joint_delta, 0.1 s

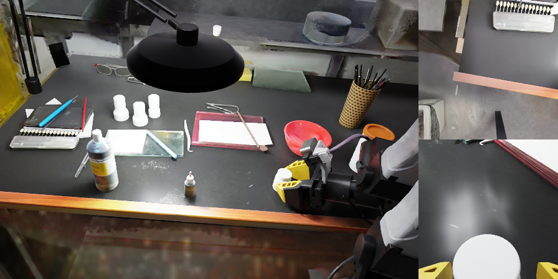R joints -27 93 13 18 -65 -60, 252 -267 27, 59 72 -36, 78 -63 1, 50. L joints 13 78 97 -84 6 13, 276 358 303, 45 0 -89, -1 -100 -1, 94. Camera -145 3 484, 75 -17 -63, -16 -98 8

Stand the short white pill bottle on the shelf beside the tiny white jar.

R498493491509491506493
